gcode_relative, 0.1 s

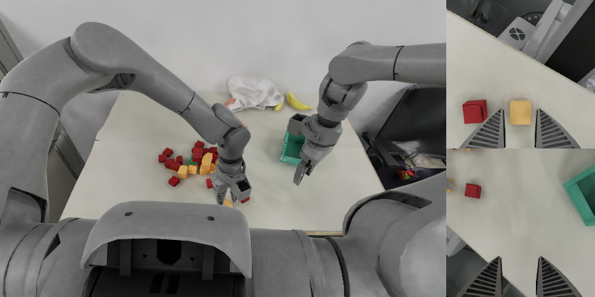R 412 -295 161, 0 0 -100, 70 -71 0, 51. L 378 -57 41, 0 0 -100, -51 86 0, 45. Camera -86 -37 821, 67 0 -74, 4 -100 3

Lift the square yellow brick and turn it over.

T1 G91 G1 X0.0 Y0.0 Z0.0 A0.0 B0.0 C0.0 S51.6
T2 G91 G1 X0.0 Y-0.1 Z-3.3 A0.0 B0.0 C0.0 S44.6
